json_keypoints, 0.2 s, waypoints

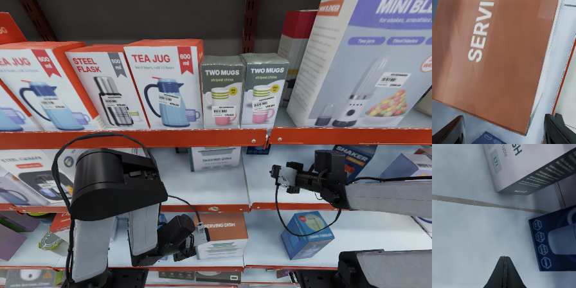R 312 -196 419, 64 61 -46, 68 -17 72, 0. L 156 107 231, 42 -36 -83, -89 -31 -32, 60. Camera -76 12 883, 77 1 -64, 1 -100 -1
{"right": {"points": [234.3, -269.1, 474.6, 304.9, -194.3, 411.9, 318.5, -197.8, 426.2]}, "left": {"points": [105.3, 149.7, 330.6, 120.5, 94.4, 217.9, 192.0, 119.5, 243.6]}}

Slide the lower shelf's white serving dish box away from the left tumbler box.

{"right": {"points": [246.3, -217.8, 468.5, 331.1, -155.0, 410.6, 341.6, -156.7, 427.6]}, "left": {"points": [114.6, 174.7, 304.8, 124.1, 130.7, 186.5, 197.9, 143.3, 215.0]}}
